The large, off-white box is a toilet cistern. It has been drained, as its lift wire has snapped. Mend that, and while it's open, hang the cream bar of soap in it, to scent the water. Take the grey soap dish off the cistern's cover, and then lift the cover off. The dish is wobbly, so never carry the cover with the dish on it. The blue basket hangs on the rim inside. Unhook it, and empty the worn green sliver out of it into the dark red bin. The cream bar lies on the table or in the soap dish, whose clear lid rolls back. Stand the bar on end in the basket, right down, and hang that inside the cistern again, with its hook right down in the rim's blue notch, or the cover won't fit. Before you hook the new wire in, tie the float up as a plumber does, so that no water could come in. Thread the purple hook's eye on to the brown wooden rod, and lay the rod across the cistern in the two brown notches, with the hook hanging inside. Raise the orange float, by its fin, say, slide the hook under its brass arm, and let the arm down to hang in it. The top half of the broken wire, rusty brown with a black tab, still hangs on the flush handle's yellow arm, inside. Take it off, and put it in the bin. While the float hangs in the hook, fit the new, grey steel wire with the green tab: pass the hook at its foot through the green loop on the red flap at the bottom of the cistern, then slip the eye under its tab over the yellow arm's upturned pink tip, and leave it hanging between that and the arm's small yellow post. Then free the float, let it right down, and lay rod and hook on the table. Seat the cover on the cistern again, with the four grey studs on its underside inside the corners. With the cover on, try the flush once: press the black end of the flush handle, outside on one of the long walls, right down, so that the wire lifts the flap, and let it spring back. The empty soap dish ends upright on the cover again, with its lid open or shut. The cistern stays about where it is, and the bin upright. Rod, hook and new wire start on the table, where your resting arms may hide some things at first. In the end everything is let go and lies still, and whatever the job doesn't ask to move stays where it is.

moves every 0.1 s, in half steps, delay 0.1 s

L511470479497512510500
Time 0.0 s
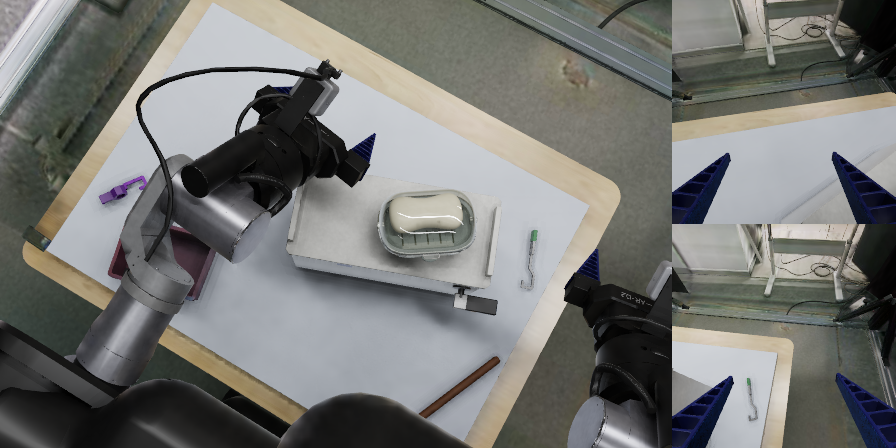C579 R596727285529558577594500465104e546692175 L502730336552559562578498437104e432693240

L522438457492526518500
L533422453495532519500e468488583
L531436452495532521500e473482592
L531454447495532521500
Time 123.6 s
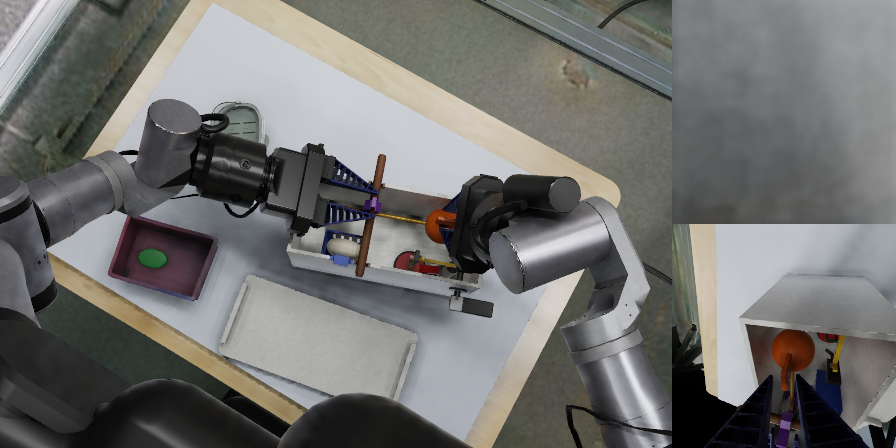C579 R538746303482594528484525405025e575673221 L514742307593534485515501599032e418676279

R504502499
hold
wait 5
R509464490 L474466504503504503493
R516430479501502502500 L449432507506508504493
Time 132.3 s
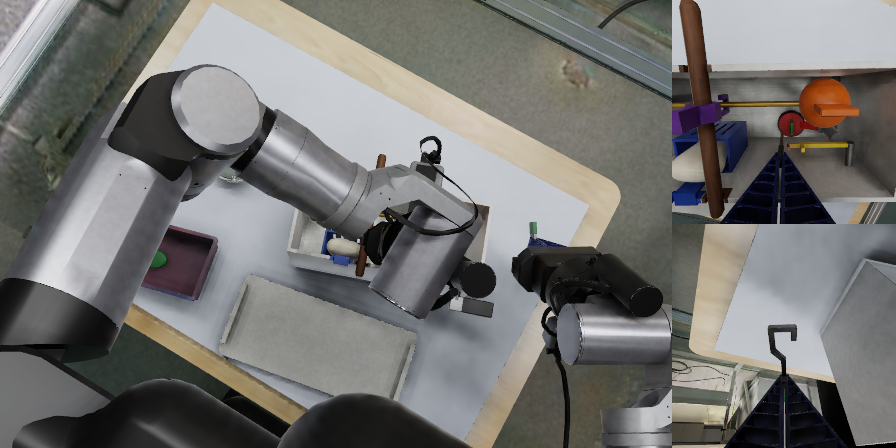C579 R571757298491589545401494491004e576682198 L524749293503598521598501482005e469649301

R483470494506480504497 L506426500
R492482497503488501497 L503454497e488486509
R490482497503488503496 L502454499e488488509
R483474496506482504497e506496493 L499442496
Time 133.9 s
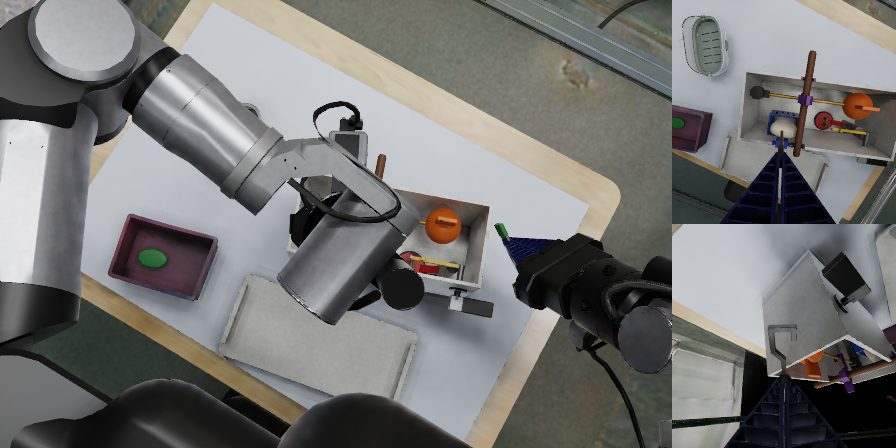C579 R557739294459580543418488444004e585676195 L499721295499595530600501500006e448636309

R495488498503490501497 L456506497503494501496
R496488500503490501497 L457510495503494501496
R488484496505482502497 L442516499506490500496
R486480497506480504497 L425520494505488502496
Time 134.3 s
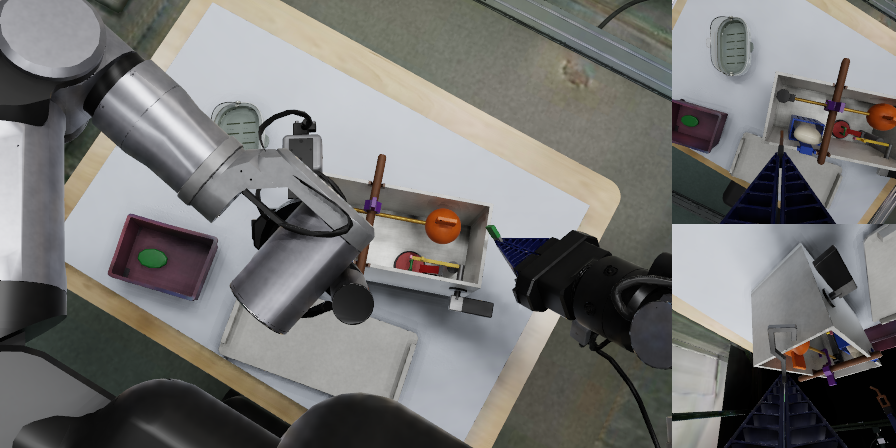C579 R554737293453578541424488436004e585676196 L490723296497594534600501506005e441636309

R493488498503490503497 L455512494503494501496
R493488498503490503497 L459518494503494501496
R484484498504482505497 L445526497504490500496
R482482498506480504497 L428532491503488503496
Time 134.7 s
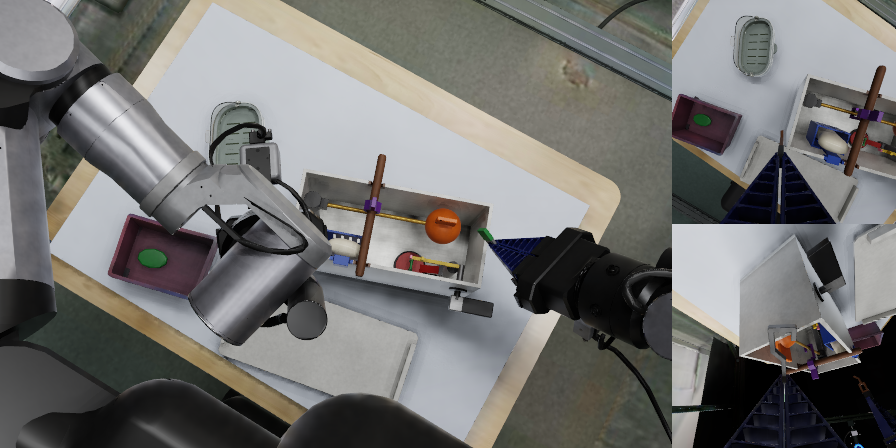C579 R551734292446576537434488426004e586675199 L478727295494593537599501513005e433638308

R490488502503490503497 L456518491503494503496
R491490499503490503497 L458520490503494503496
R484484498506484504497 L448528494504492500496e473508491
R482482498506482504497 L430536490503490503496e463512486
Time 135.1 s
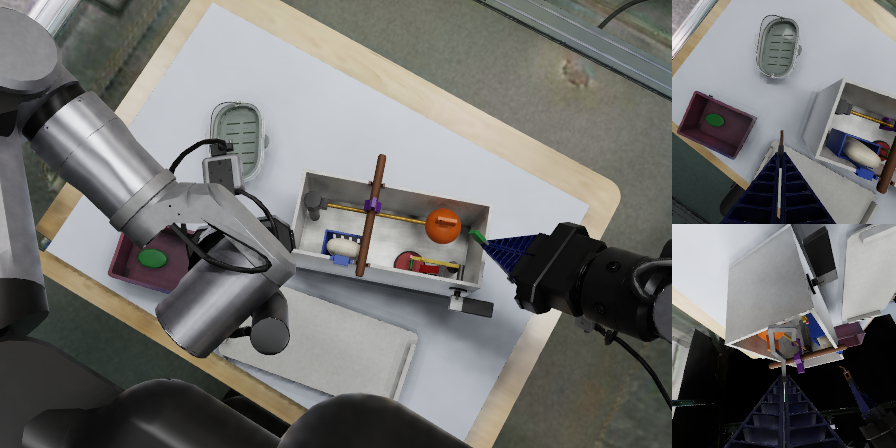C579 R547731291440573533442489419004e586674202 L467732295491591540598502519005e427641306

R489488500503488503497 L459522492503494501496
R489488500503488503497 L458522490503492501496
R484484498503482503496 L447528495504490500496
R480482497506480504497 L429534489503488503496
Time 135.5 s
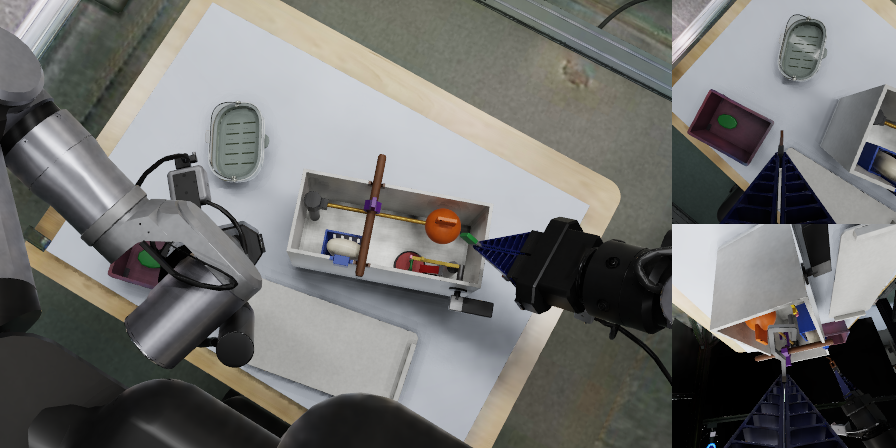C579 R544728290435571528452490413004e586673205 L457738294488590542597501525005e421643303

R489490500503490503497 L457522495503494501496e462518478
R489490498501490504497 L457522495503494501496e458520473
R481484496504482505496 L445528497506488500496
R480482497506480504497 L431536492505488502496
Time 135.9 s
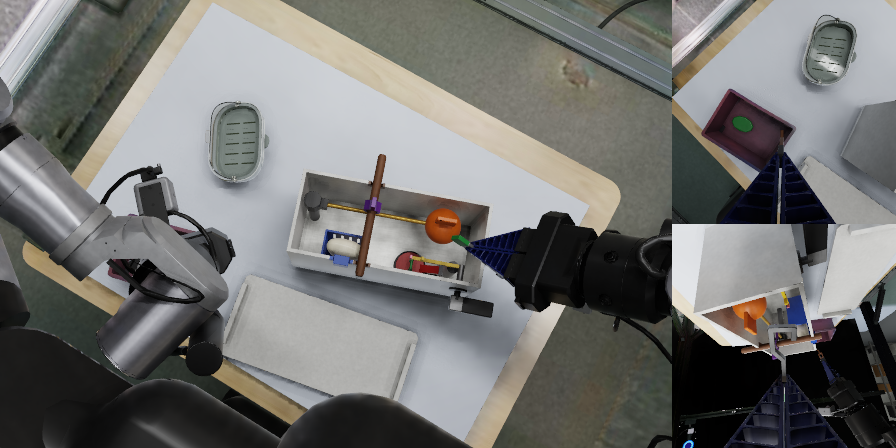C579 R542726289431569523461491409004e585672208 L449742293486589544595500530005e414646299

R489490498503490503497 L457522493503494503496
R486486497503486503497 L464530495501494504496e472522472
R479480495506478504497 L463548497504492500496e467530465
R480480499506482504496 L457546495503492501496
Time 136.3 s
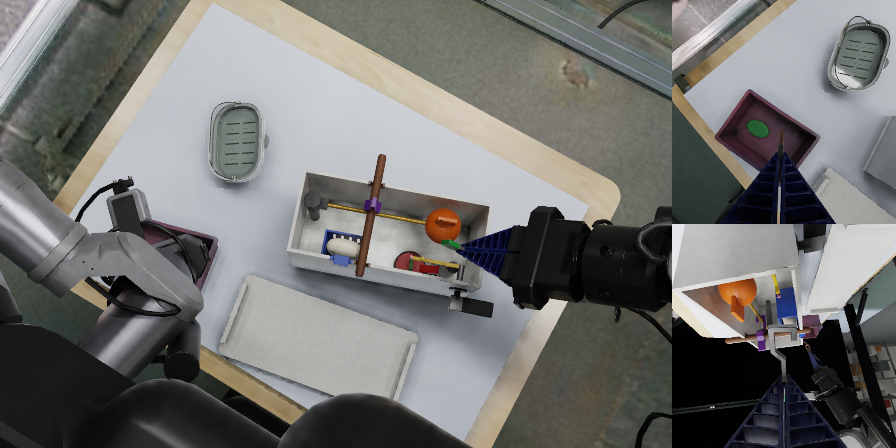C579 R537722288426566515475494403004e584670213 L439750292482587546593500536005e408650294

R481482496504482505497 L477546496
R479480495506480504496 L489546500
R480478499506482504497 L491542499501498502496e497530480
R490488497503490503497 L494524500e491520482
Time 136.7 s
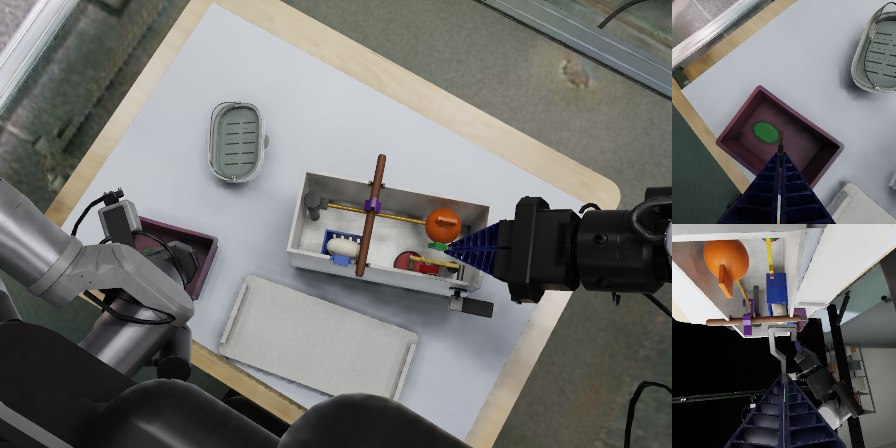C579 R534719287423563508486497401004e583669218 L436758292481587546593500537005e407654291

R493490498501492504496 L498520501
R490490497501490504497 L501522502
R489488500503490501497 L500522500
R491490499503492501496 L500518500
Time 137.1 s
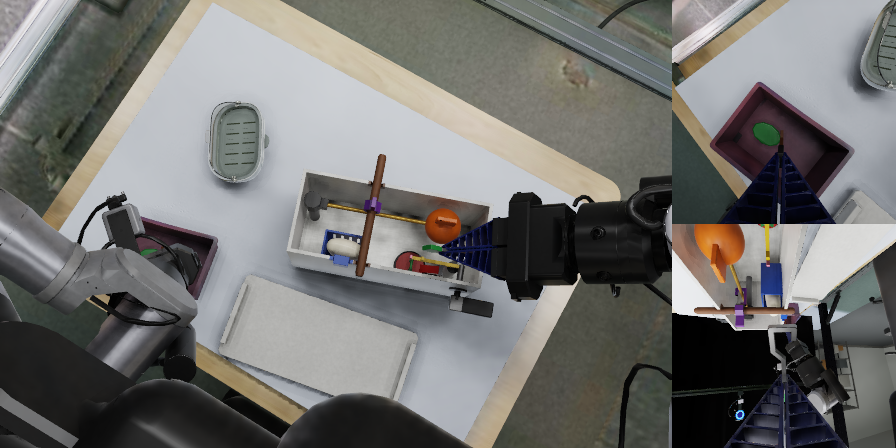C579 R532717286421562504494498400004e581667221 L435763292481587546593501538005e406658289

R494492500503494501496 L499514498
R494494500503494501497 L497514499
R494492500503494501496 L498514501
R493492498501494502497 L500514500
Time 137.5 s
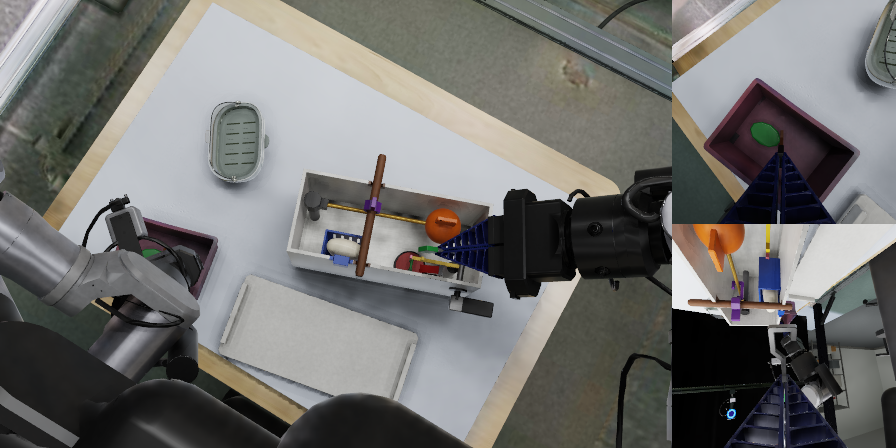C579 R531715286421561501498499400004e581666223 L435766292481587546593501538005e407659288

R496494500 L500510500
R498496501e508488503 L499506498
Re509490501
R504502500
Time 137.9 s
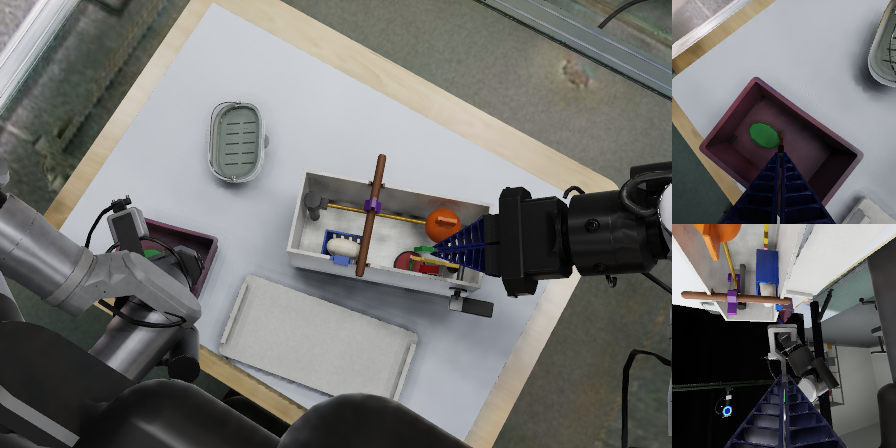C579 R530714286420560499500499400004e581665224 L435767292481587546593501538005e408660288

hold
hold
L500500500500500500532
L500500500500500500532
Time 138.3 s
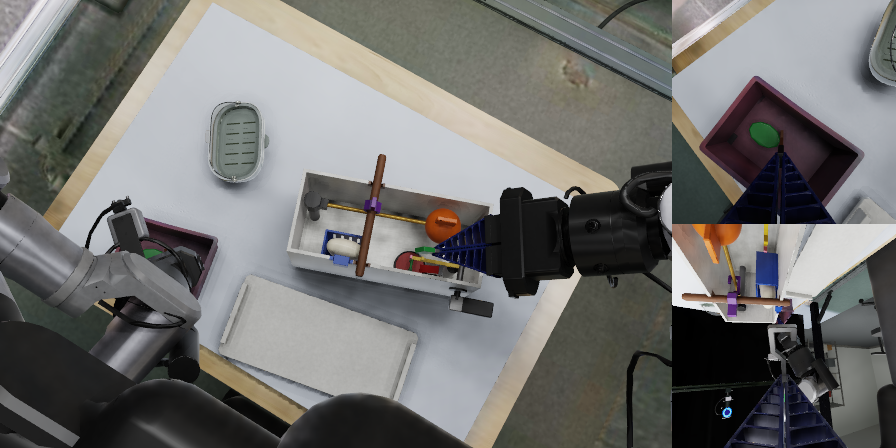C579 R530714286420560499500499400004e581665224 L435767292481587546592501538010e408660288

L500500500500500500522
hold
hold
hold
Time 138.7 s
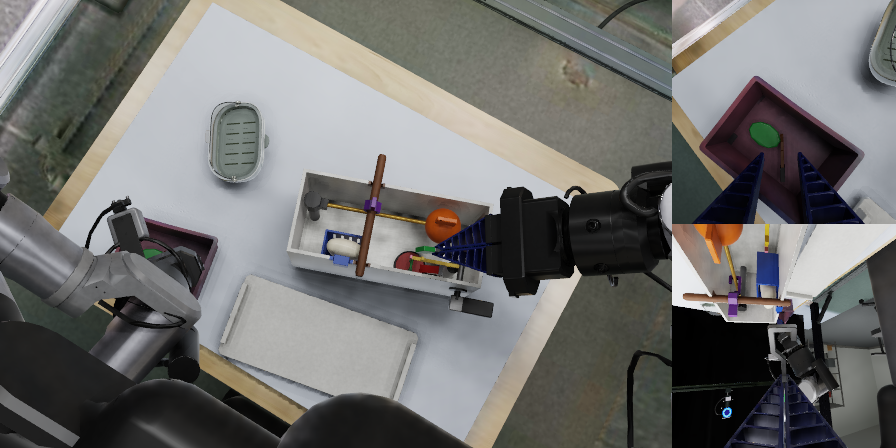C579 R530714286420561499500499400004e581665224 L435767292481587546592501538036e407660288

hold
L505454502501504497492
L512410504503508497492
L533418509508522493492
L550442513510534492500
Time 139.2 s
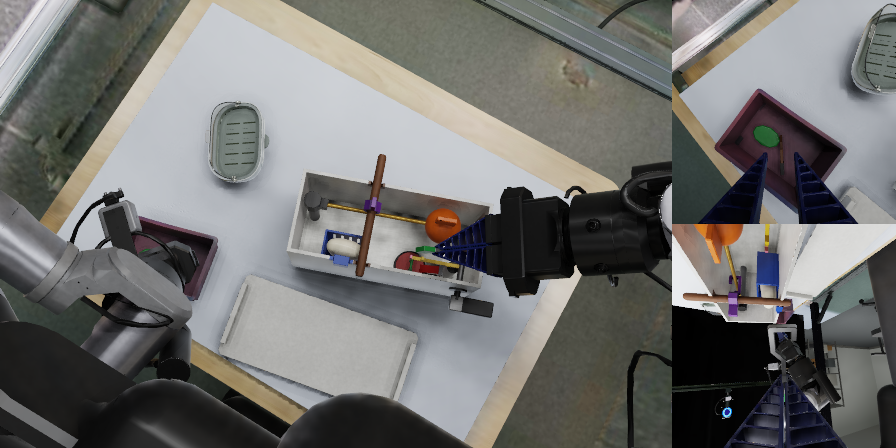C579 R530714286420561499500499400004e581665224 L437756293484586549594498533028e405655289

L546456514510536494500
L550460517512534491500e477482490
L546464514510534492500e473480487
L544464513510534492500
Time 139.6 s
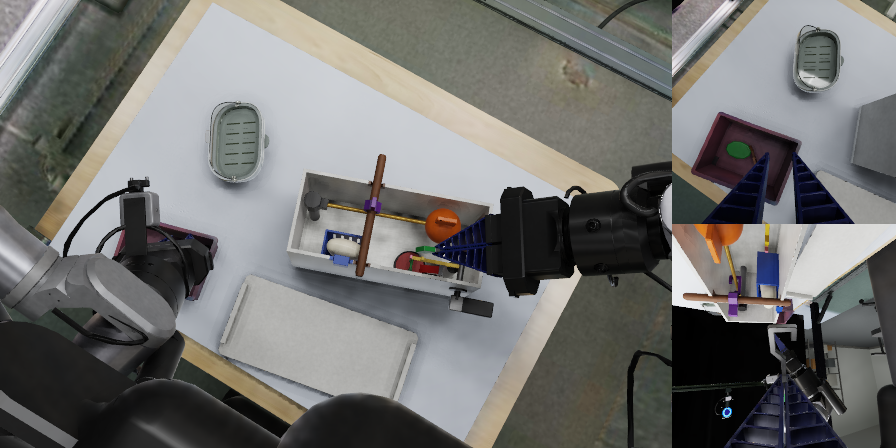C579 R530714286420561499500500400004e581665224 L447747297504581558599491507025e402650289

L544462515510534492500
L546462514510534494500
L549462516512534493500
L549464511510536492500e479470489
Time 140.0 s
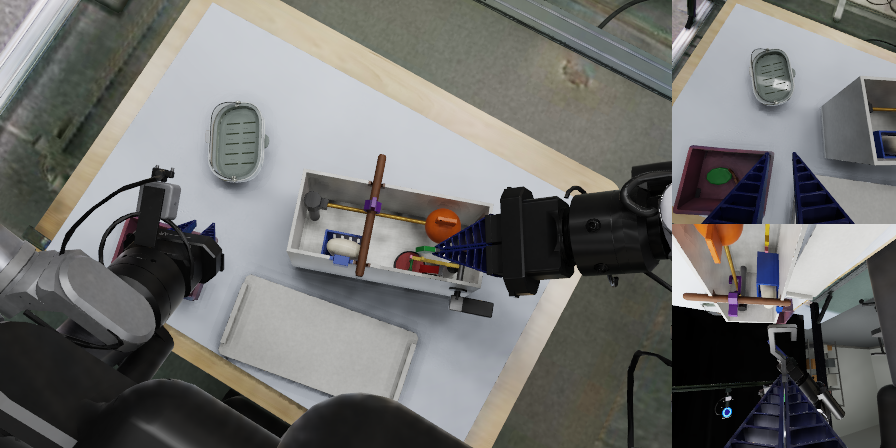C579 R530714286420561499500500400004e581665224 L458738300526575561596486477025e398643289

L549464509510536492500e476470488
L549464509512532491500
L552464506512534493500
L553464503512536493500
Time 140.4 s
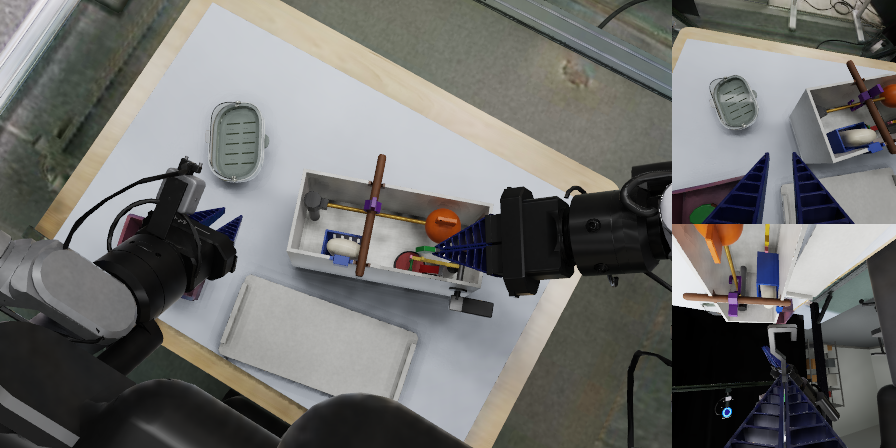C579 R530714286420561499500500400004e581665224 L468732302543569558587483454025e395638288

L553464499512534491500
L553466499512534493500
L554468496512534493500
L555468494512534493500
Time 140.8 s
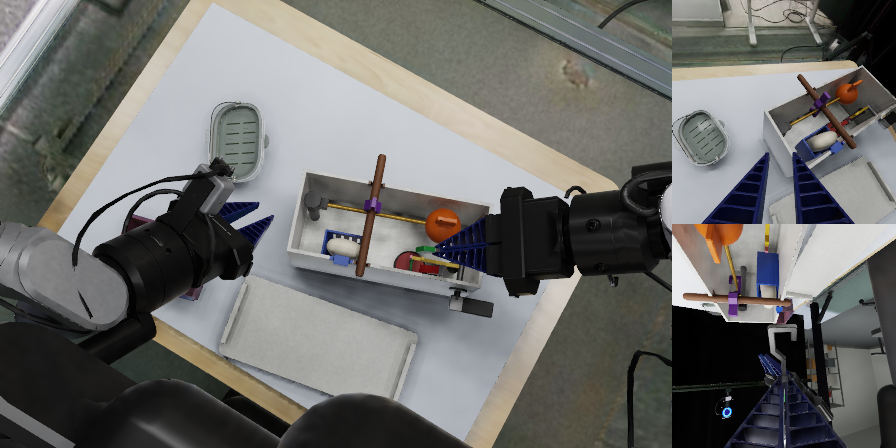C579 R530714286420561499500500400004e581665224 L479725301562561550571483432025e395633289

L558468491512536493500
L561468487512536493500
L561470485512534493500e501500502
L561468481514532492500e503506501
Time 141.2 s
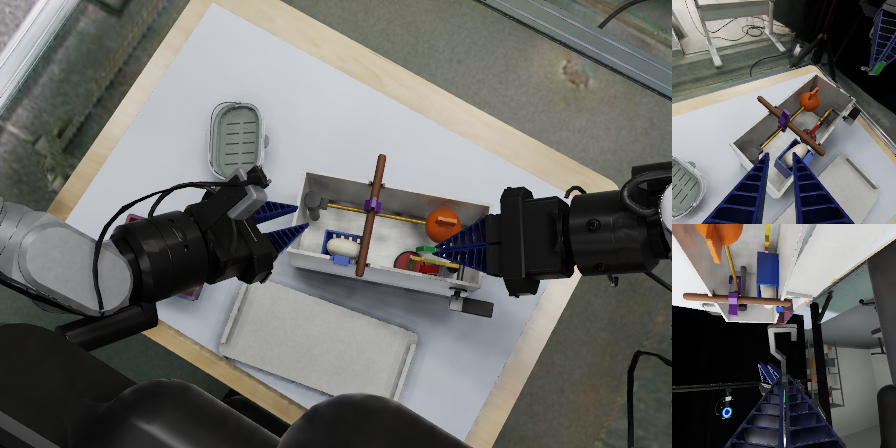C579 R530714286420561499500500400004e581665224 L494718297578553534547487413025e396631290

L536482488509518495500
L539482485507520495500
L554476479510530494500
L543478488509522495500
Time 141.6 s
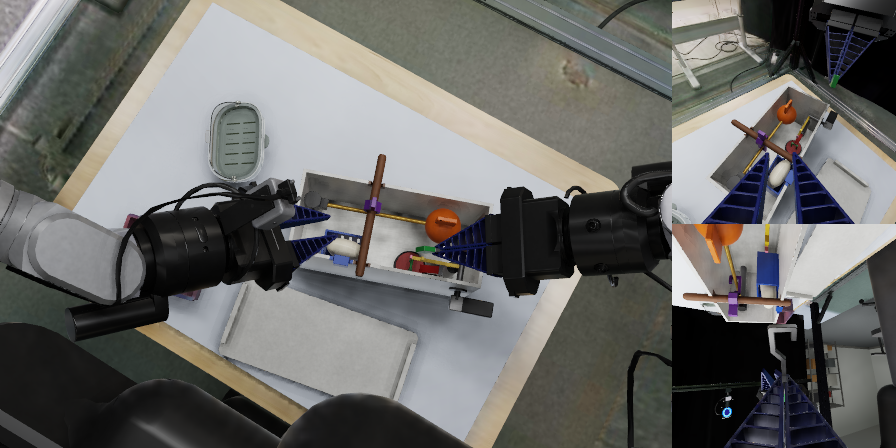C579 R530714286420561499500500400004e581665224 L501714293584549524533491406025e397632291

L537482490507518495500
L543482484507522495500
L542480486509522495500
L523488493507512495500
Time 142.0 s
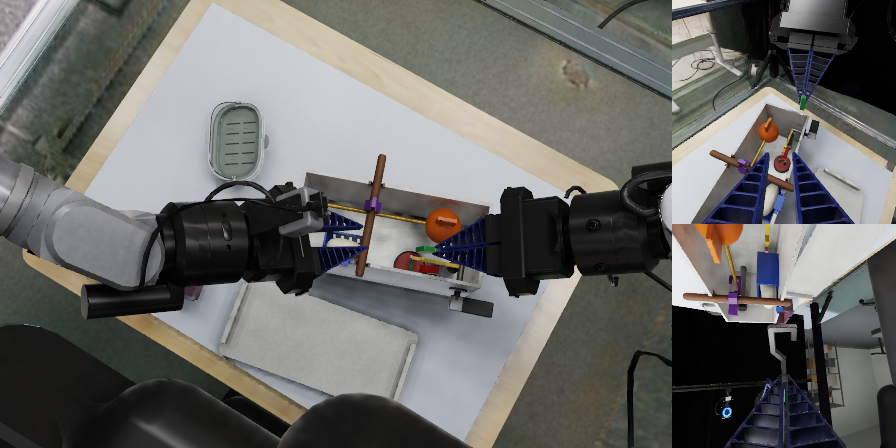C579 R530714286420561499500500400004e581665224 L510711290588545513517494402025e400633293

L519490495505508496500
L521490492504510499500
L521488494504512499500
L518490495503508497500
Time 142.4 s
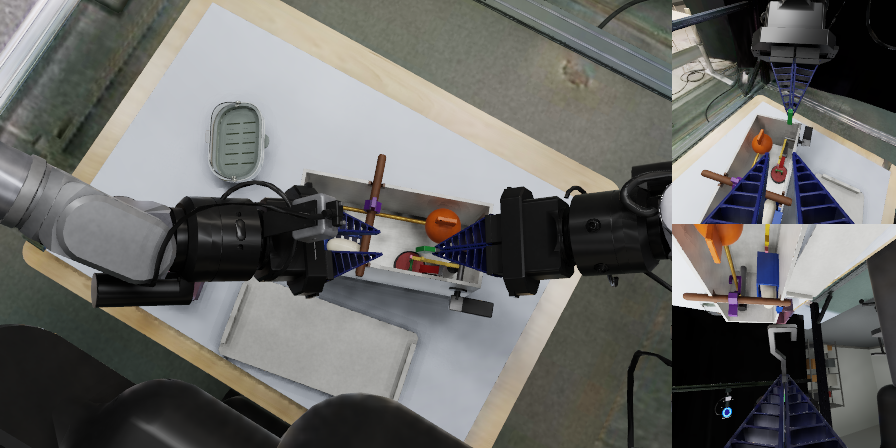C579 R530714286420561499500500400004e581665224 L514709288590543507509497400025e402634295

L516492498503506497500
L514494497504506499500
L512492498504506499500
L511494496502506499500
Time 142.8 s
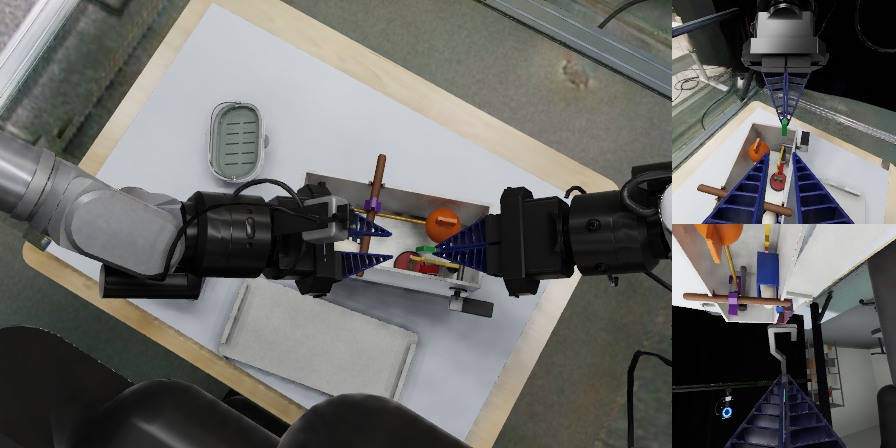C579 R530714286420561499500500400004e581665224 L517707286591541503503499400025e403634296

L512494498502506499500
L508496499
L503498501e496506495
Le494506496
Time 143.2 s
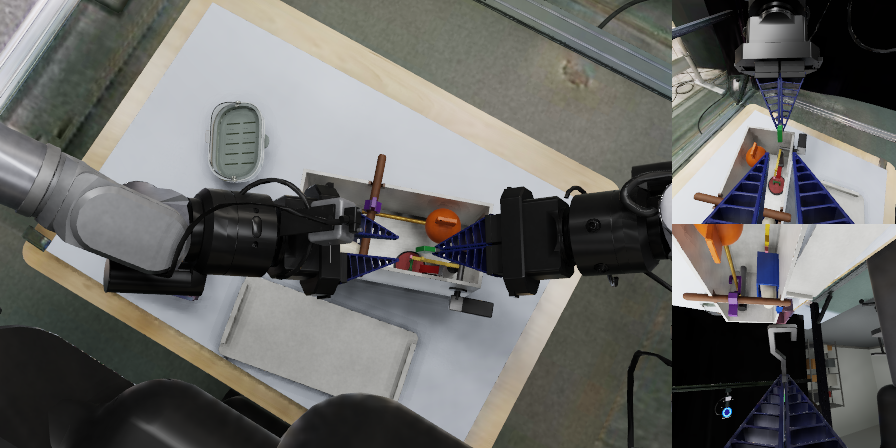C579 R530714286420561499500500400004e581665224 L519707286591541501501500400025e404634296

hold
hold
hold
L513502501
L522506502
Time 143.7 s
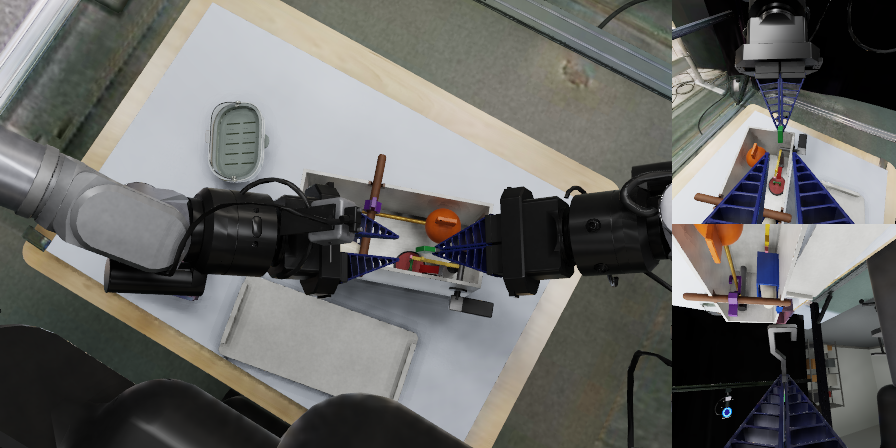C579 R530714286420561499500500400004e581665224 L520707286591541501501500400025e405635296

L524504501
L518504502
L516502502
L510502503
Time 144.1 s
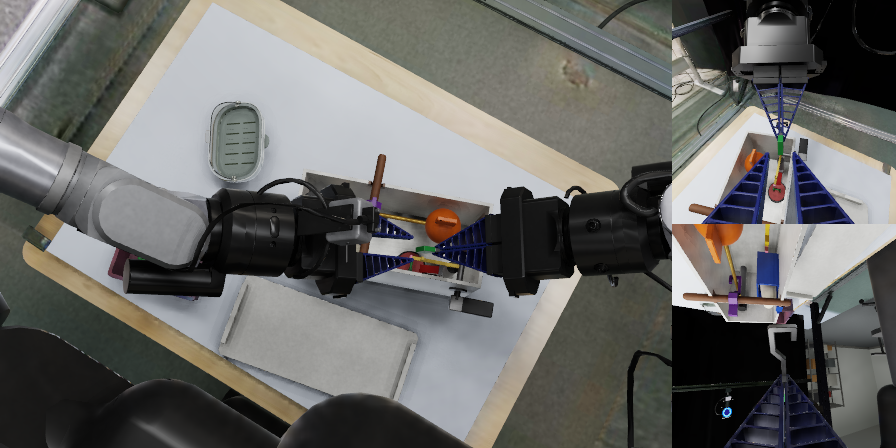C579 R530714286420561499500500400004e581665224 L524708286591541501501500400025e408637298

L509502501
L511504500
L513504499
L511504500
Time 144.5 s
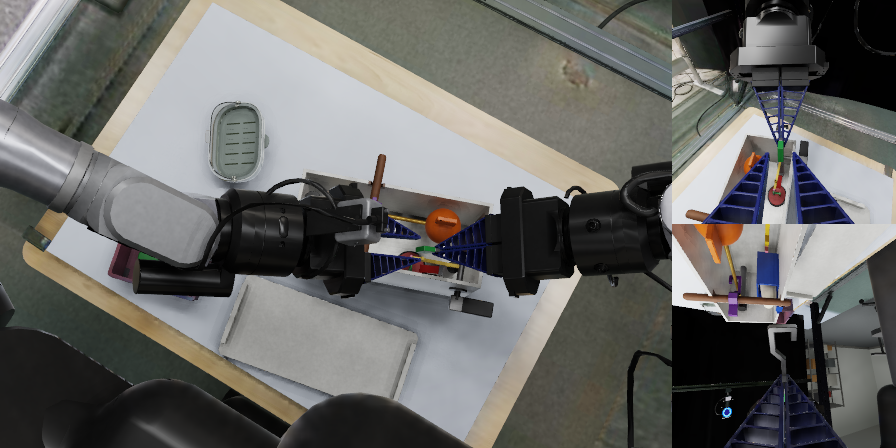C579 R530714286420561499500500400004e581665224 L525708286591541501501500400025e410638299

L504502500499502498476
L501500502499502498476
L499502503500500500490
hold
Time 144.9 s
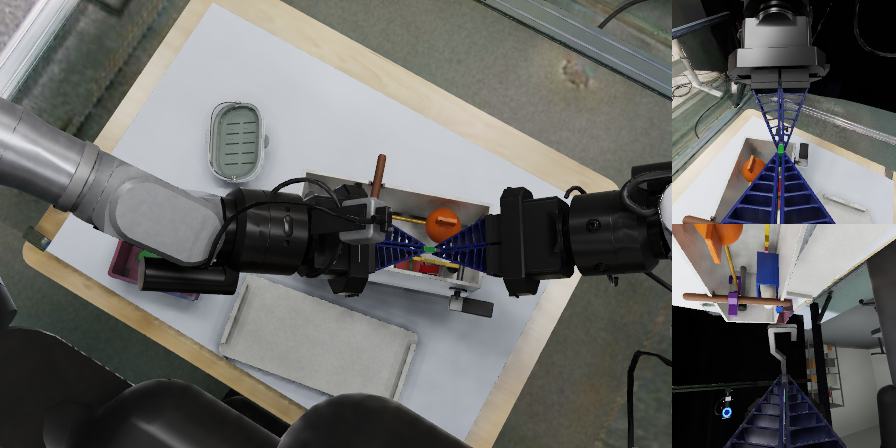C579 R530714286420561499500499400004e581665224 L526709286592540500500500400005e410639299

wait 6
R500500500501500502520
R500500500501500502520
R500502500500500500514
hold
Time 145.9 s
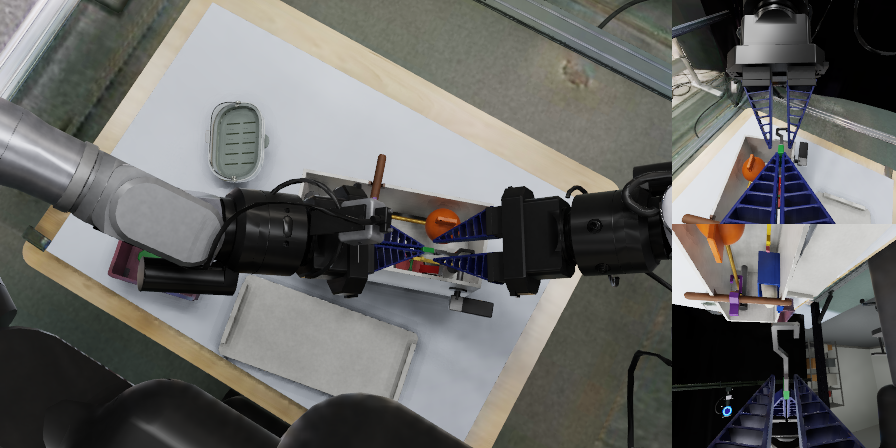C579 R530714286420560500500500400022e582665224 L526709286591541500500499400005e410639299

hold
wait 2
R519486499 L494496500
R538470498 L487492501
R546484504500504489517 L492496501494488507496
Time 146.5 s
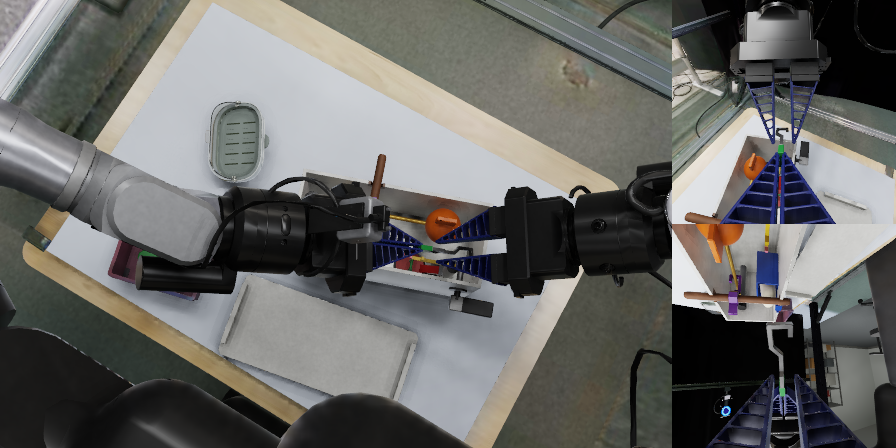C579 R532712286420560499501500400022e582664224 L525709287591541500500500400005e410638300

R538510505501508480517 L497502503486476514496
R533518502502510478509 L502504495485474516496
R534520500502510478500 L503504497487474516496
R532518501502508478500 L502502495487476516496
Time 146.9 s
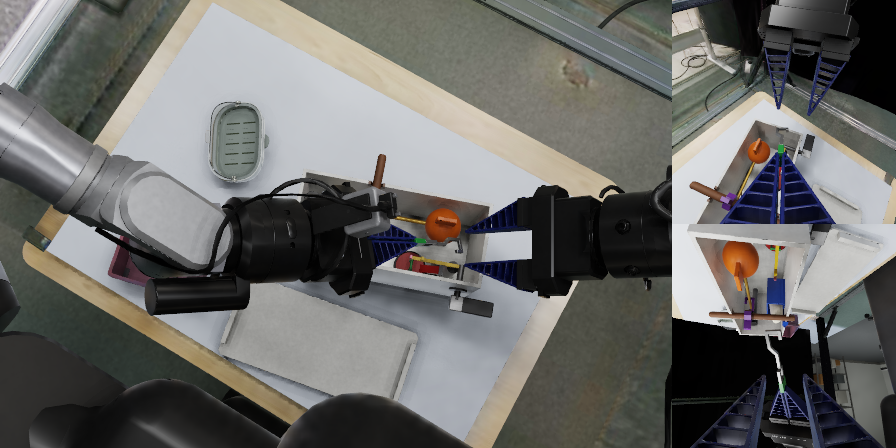C579 R540714287429570504495501400039e587662221 L524710289585551512519492402005e415635303

R532518501502508478500e526486477 L502502499485474516496
R534518500502508478500e524486478 L504502499485474516496
R533518498501508476500 L504502499487474516496e540512510
R532518501501508476500 L504502500487474516496e540514510
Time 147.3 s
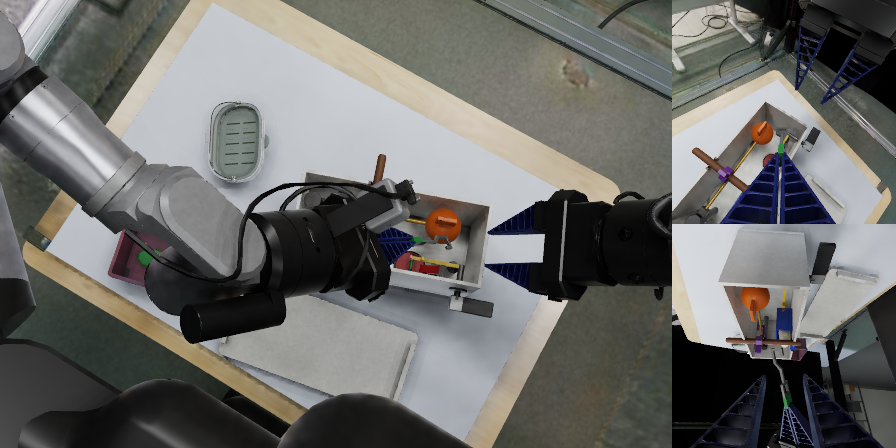C579 R549718288445583511488505401039e592659216 L524712290572565524543485411005e426634307

R532518501502508478500 L504502499484474515496
R532518501502508478500 L505500502486474514496
R533518498502508478500 L506502504489474515496
R518510497501506487500 L505502507489472515496
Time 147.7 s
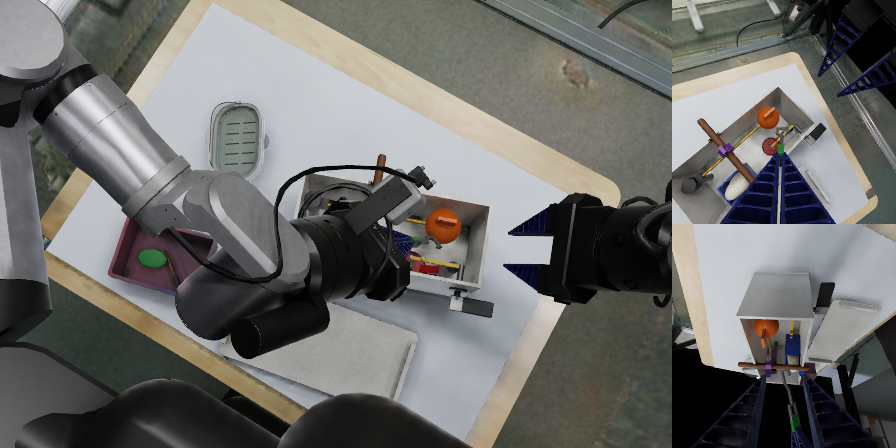C579 R556722288460590515483509402039e594658214 L523714290557576529562483424005e435636308

R503502497 L505502507487472516496
L505504509487472516496
L506504510487472516496
L503506507487472516496
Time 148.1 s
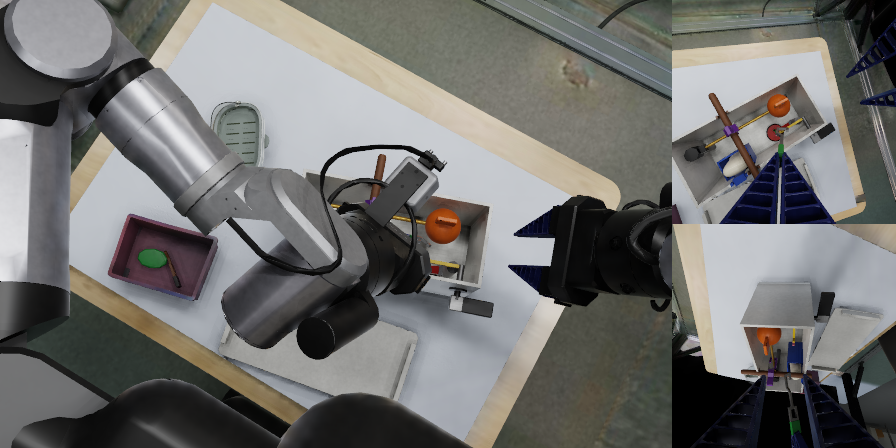C579 R556722288462591516482509402039e595658213 L523715291542585531577484438005e445635309

L505506509489472515496e537512496
L505508507487472516496e536514495
L503512507485472516496
L502514510487472516496
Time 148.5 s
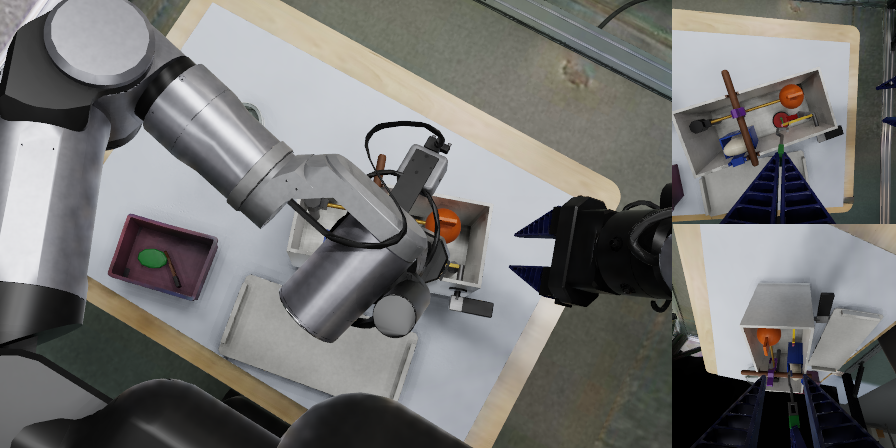C579 R556722288462591516482509402039e595658212 L523718291525593528590489457005e453637308

L504518509489470515496
L502524506492478512496
L503526503494486507496
L498526501496490506496
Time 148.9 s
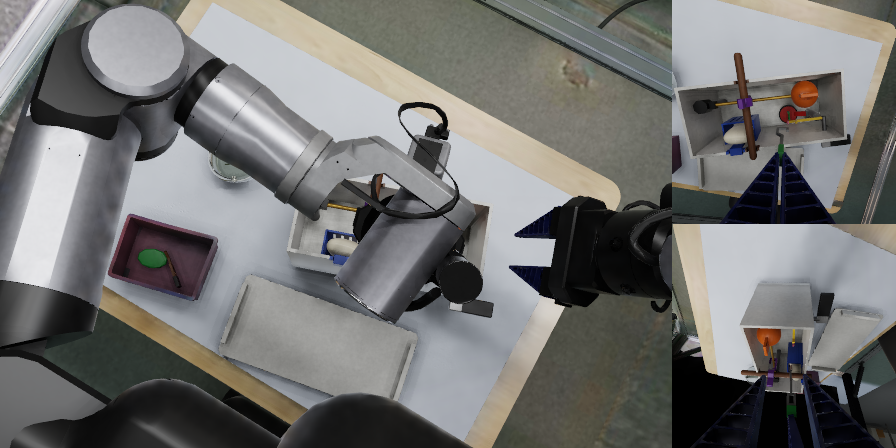C579 R556722288462591516482509402039e595658212 L523722293510597524597496475005e460639307

L497522499496492506496
L498516501497494503496
L500514500497496503496
L499514498497496503496
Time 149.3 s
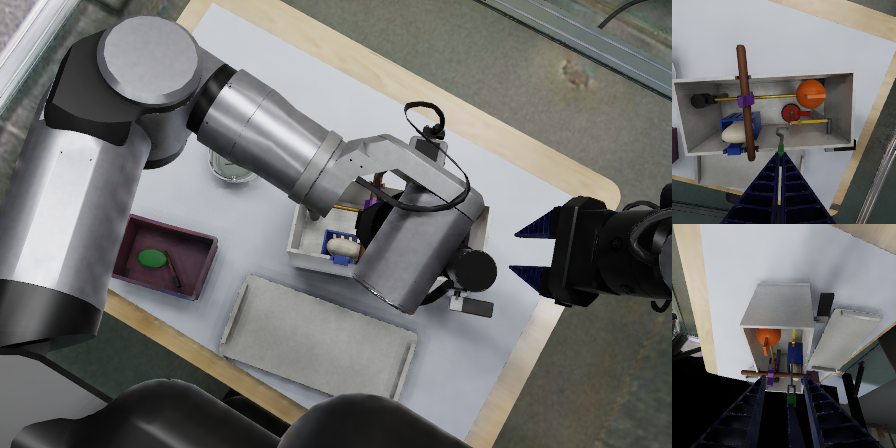C579 R556722288462591516482509402039e595658212 L523726293507597522598498479005e461641306

L499514498499496503496
L497516499499496503496
L500510500
hold
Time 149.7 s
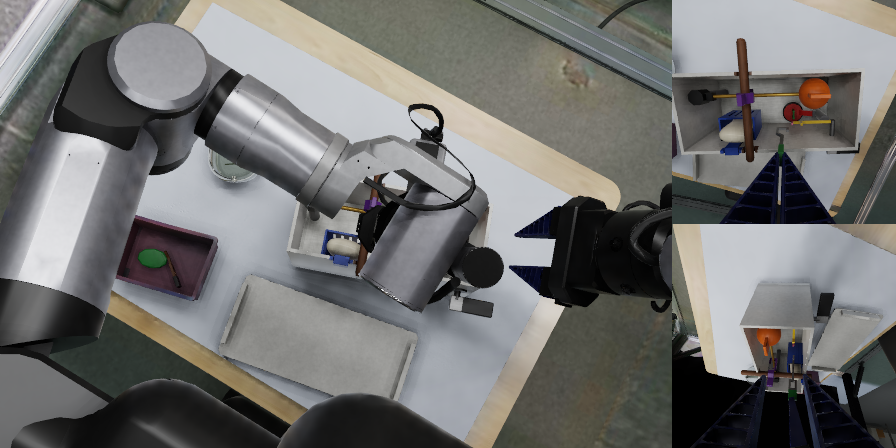C579 R556722288462591516482509402039e595658212 L523728293505598521598499482005e462643305

hold
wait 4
L500530500
L501560502499498503496
L494572500
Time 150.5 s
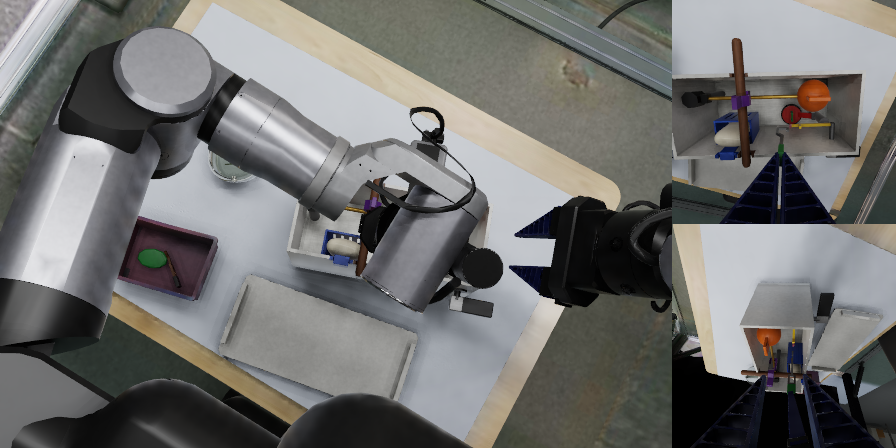C579 R556722288462591516482509402039e595658212 L523733293505598521598499482006e463645304

L497544503
L498536501499500498496
L503538501
L496540500499500498496
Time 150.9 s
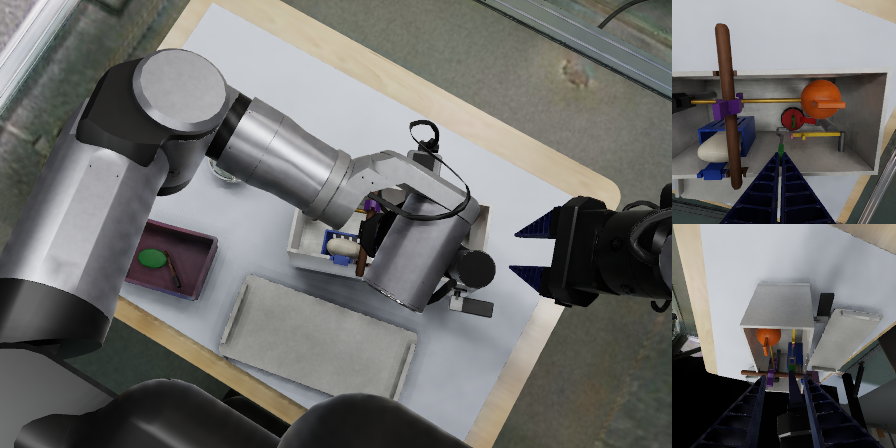C579 R556722288462591516482509402039e595658212 L523742293505598520598499482006e463650302

L498520501e491520493
L497516499e492520495
L503518497499500496496
L502520499
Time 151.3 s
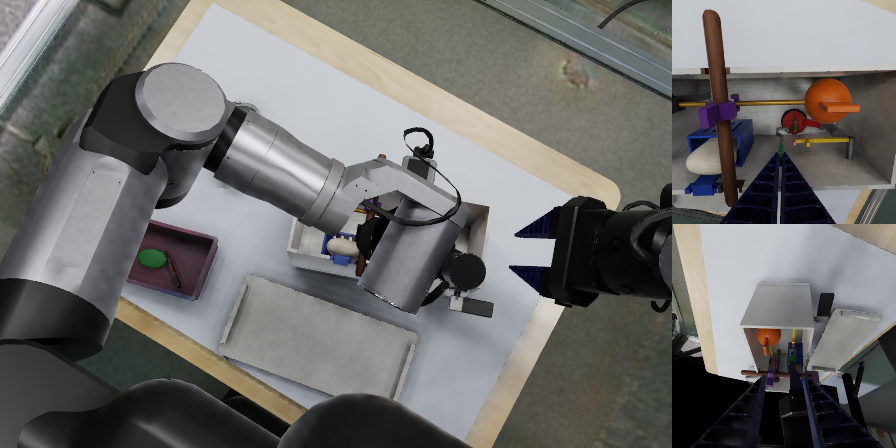C579 R556722288462591516482509402039e595658212 L523748293506598520598498482006e462654301

L497516503
L498514501
L499514498
L500514500499498498496
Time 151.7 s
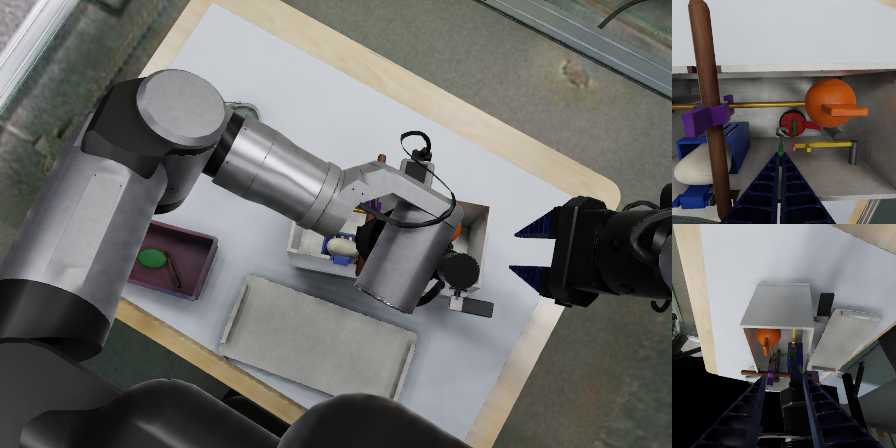C579 R556722288462591516482509402039e595658212 L523751293507598520598497482006e462656300

L500512500
L498506501
hold
hold
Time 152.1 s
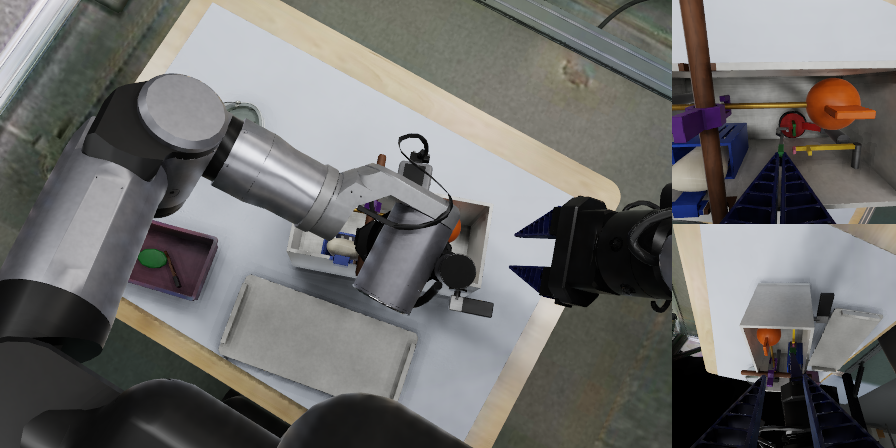C579 R556722288462591516482509402039e595658212 L523753293508598519598496482006e461657300

hold
L500510500499500498496
L499518498499500496496
L496514500
L498506501499500492496
L501502502499500485496
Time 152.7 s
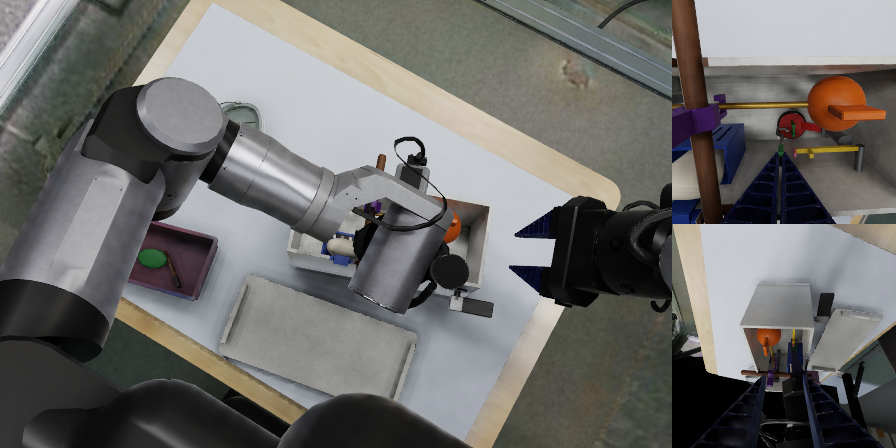C579 R556722288462591516482509402039e595658212 L524755293511598519598493482006e460658300

L499500496497500486496
L500498496496500491496
L501498497496500491496
L501498497498502490496
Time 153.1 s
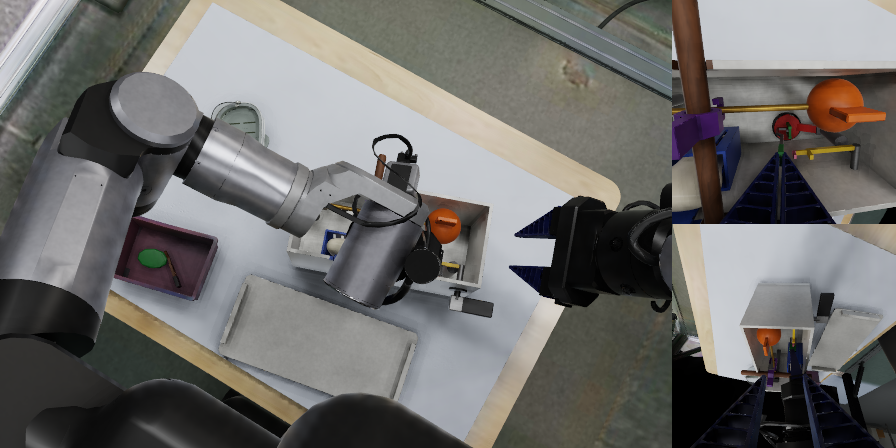C579 R556722288462591516482509402039e595658212 L524755293520597517597483483006e453659301

L499498496498500490496
L500498496498500490496
L501492497
L501486497499500503496
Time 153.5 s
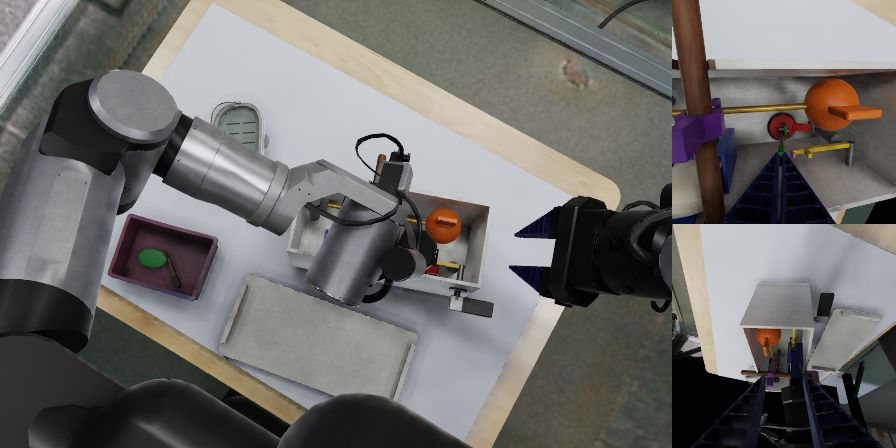C579 R556722288462591516482509402039e595658212 L524755293525595516596477483006e450659301

L504482499
L506480500501500504496
L501488497
L503494497
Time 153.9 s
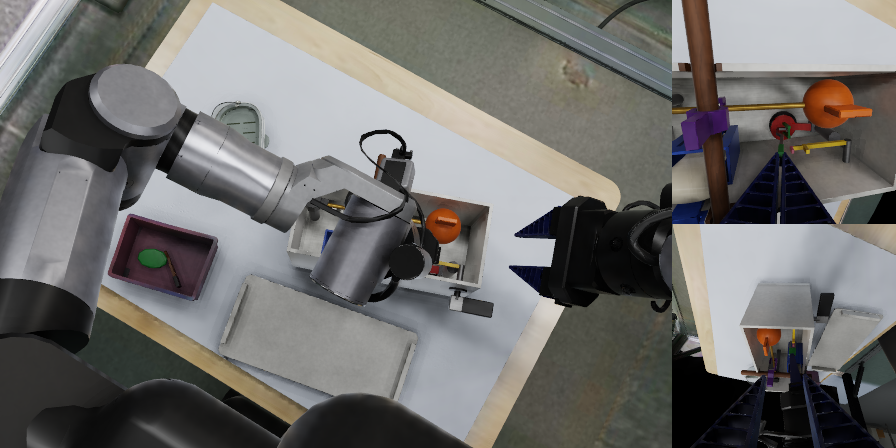C579 R556722288462591516482509402039e595658212 L524752293523596517597480483006e451657302

hold
hold
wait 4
L502506499499500498496
L502512499
